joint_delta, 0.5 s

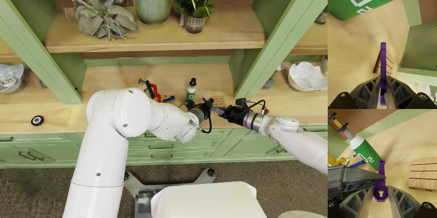R joints -58 -16 26 -90 96 11 25, 502 -212 55, 61 66 -44, 39 -74 -55, 24. L joints -15 -101 60 -87 132 -16 -26, 521 -193 54, 60 -58 -55, 30 -48 83, 7. Camera 85 53 809, 50 -2 -87, -5 -100 0

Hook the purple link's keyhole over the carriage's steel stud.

R500500500500500500500510 L500500500502501502501493
